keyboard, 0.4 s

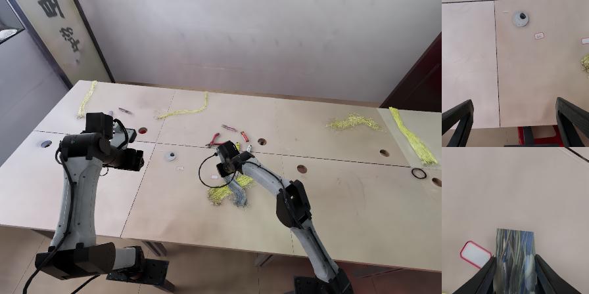R 41 859 553, -24 88 41, 86 0 50, 36. L -296 590 405, 5 89 45, 99 0 -11, 83. Camera 900, 3 78 63, 100 -3 0

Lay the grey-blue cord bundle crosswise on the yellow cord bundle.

R> d1 w1 x36
